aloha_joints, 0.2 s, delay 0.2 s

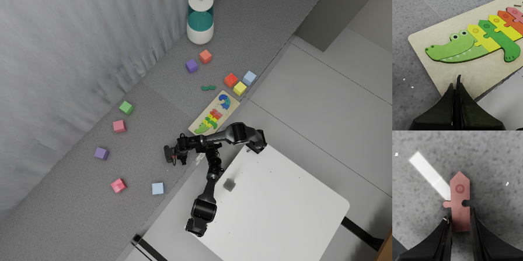R joints 49 117 -100 2 67 1, 303 46 16, 13 17 -98, 77 -64 -1, 20. L joints -69 104 -60 77 26 -99, 237 -109 17, 63 -45 -63, -61 -79 -5, 0. Camera 80 183 1365, 17 -22 -96, -79 -61 0
[-1.212, 1.809, -1.048, 1.341, 0.451, -1.722, 0.00, 0.849, 2.051, -1.745, 0.038, 1.161, 0.025, 0.20]

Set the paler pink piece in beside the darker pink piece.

[-1.213, 1.813, -1.054, 1.313, 0.460, -1.698, 0.00, 0.708, 1.983, -1.754, 0.044, 1.168, 0.030, 0.15]
